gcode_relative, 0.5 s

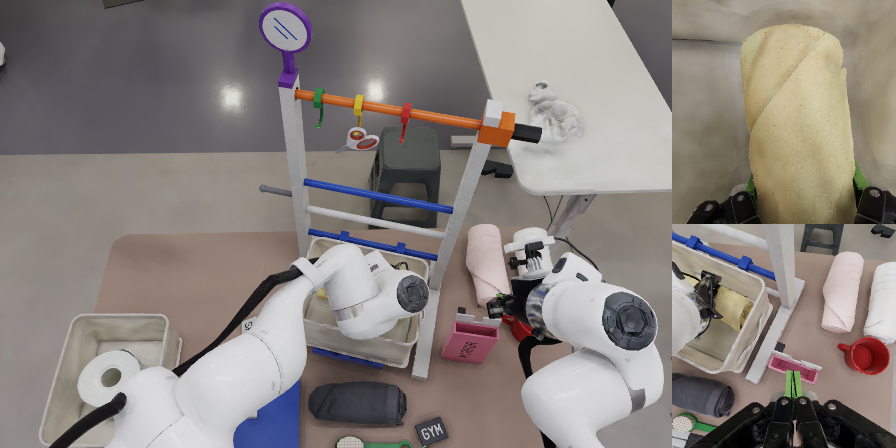R 406 -323 349, 49 13 -86, 22 -97 -2, 0. L 560 -77 86, 45 23 -86, 89 -24 40, 70. Camera 3 -10 1233, 55 0 -84, -1 -100 0

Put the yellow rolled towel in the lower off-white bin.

T2 G91 G1 X-0.6 Y0.9 Z-0.1 A0.3 B0.0 C0.0 S83.3
